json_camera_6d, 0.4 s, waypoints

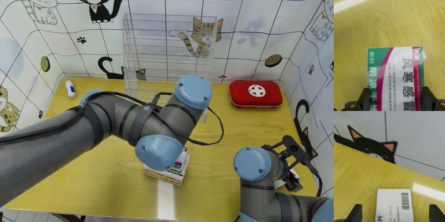R 385 184 720, 66 22 71, 38 73 -57, 87. L -14 126 693, -23 52 82, 34 -75 57, 71. Camera 755, -1 -61 -79
{"right": {"position": [0.385, 0.184, 0.720], "rotation": [0.646, -0.648, -0.403, 0.375, 0.730, -0.572], "gripper": 0.087}, "left": {"position": [-0.014, 0.126, 0.693], "rotation": [-0.910, -0.415, 0.006, 0.343, -0.745, 0.572], "gripper": 0.071}}

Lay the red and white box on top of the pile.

{"right": {"position": [0.385, 0.184, 0.720], "rotation": [0.646, -0.648, -0.403, 0.374, 0.729, -0.573], "gripper": 0.088}, "left": {"position": [-0.004, 0.140, 0.704], "rotation": [-0.914, -0.406, -0.004, 0.330, -0.749, 0.574], "gripper": 0.070}}
